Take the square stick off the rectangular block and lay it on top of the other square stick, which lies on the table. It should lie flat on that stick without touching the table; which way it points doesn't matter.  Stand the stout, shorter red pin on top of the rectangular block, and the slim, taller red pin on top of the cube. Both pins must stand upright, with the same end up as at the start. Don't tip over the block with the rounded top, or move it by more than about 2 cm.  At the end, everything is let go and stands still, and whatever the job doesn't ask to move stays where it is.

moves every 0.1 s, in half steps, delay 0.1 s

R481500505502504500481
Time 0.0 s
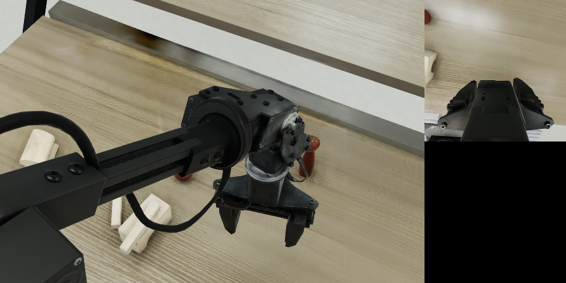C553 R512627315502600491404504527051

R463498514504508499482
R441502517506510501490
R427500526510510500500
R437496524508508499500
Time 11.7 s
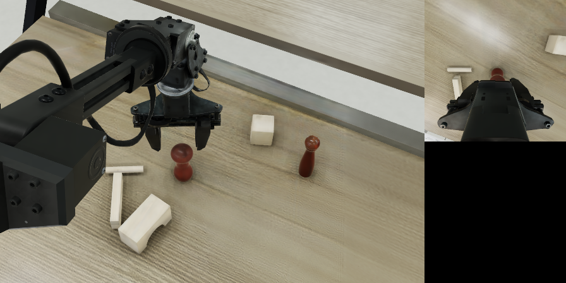C553 R489631348498600502400498496043

R502518498498498500506
R503520494
R501514494
R501512496
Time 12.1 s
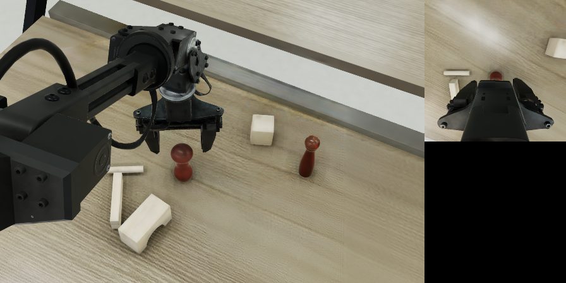C553 R489634348498600502400498495050

R501514496
R501514496
R501514494
R503516496
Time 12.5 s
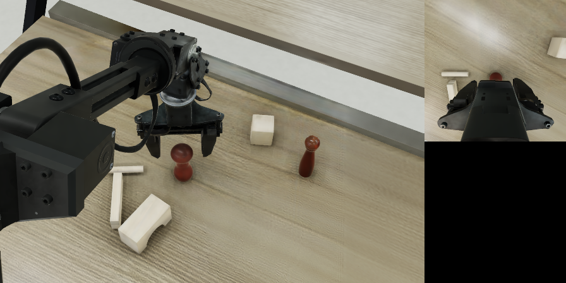C553 R489636348498600502400498495050

R501514496
R501508496
R501504496
R501502496
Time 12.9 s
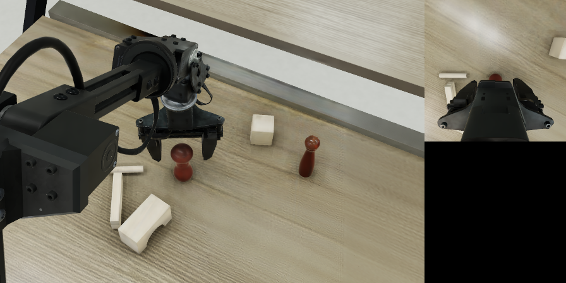C553 R490637348498600502400498495050

R499502496
hold
hold
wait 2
R500502500500500498460
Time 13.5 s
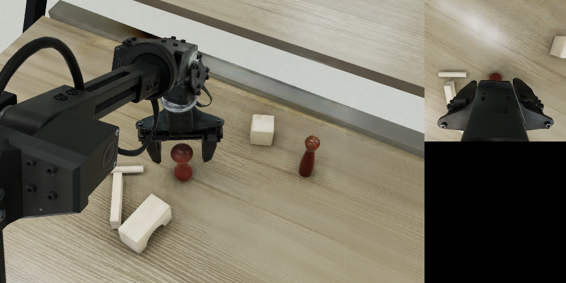C553 R490638347498600501400498495050

R500500500500500498460
R500500500500500500463
R500500500500500500474
R500500500500500500474
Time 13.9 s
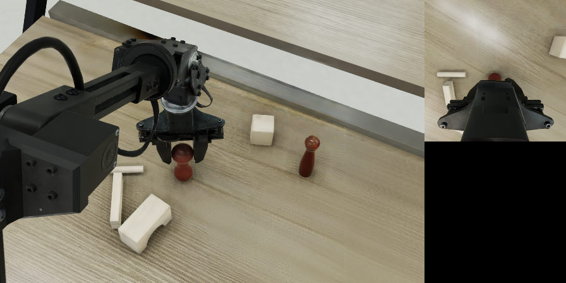C553 R490638347499600501400499495027

R500500500500500500474
R498476500
R498452500
R482434475
R466424450504502501490
R461436441506500501490
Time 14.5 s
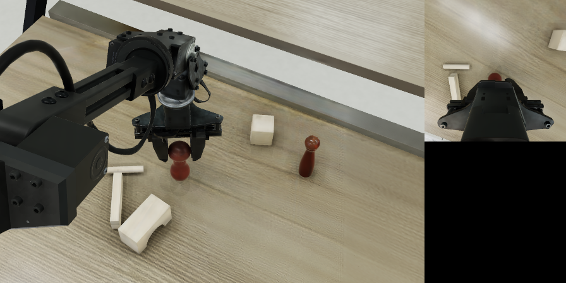C553 R488632344498600500400498495027

R464464447
R469480456
R478484472
R481492479504502501490
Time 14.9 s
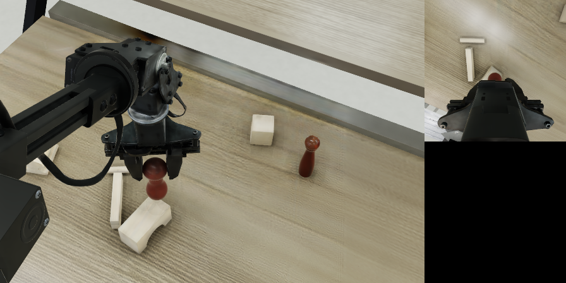C553 R483626333498600499400498494027

R483500481
R485502481
R488500488
R491496492
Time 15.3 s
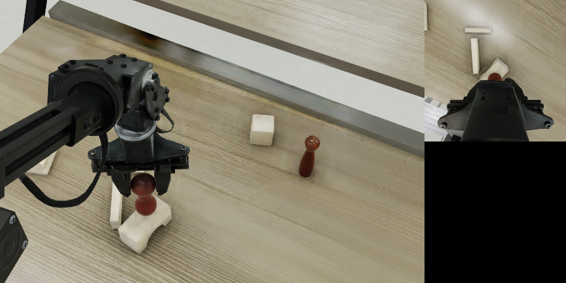C553 R480627329498600499400498494027

R494502497
R496506499
R496510501
R496510501
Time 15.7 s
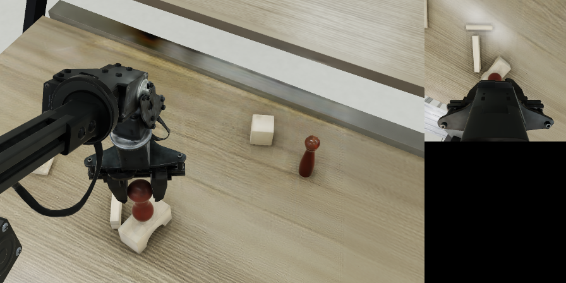C553 R479628328498600500400498494027

R498506502
hold
hold
hold
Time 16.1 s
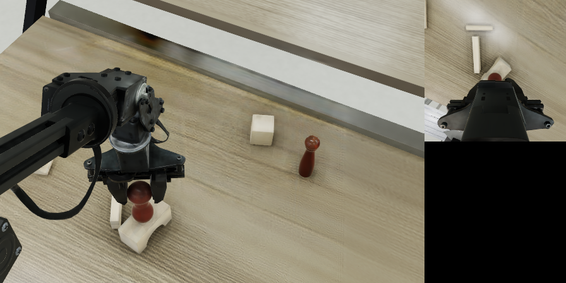C553 R479629328498600501400498494027

R500504500500500500490
R504510499500496498490
R504508499
R502510498
R500512500
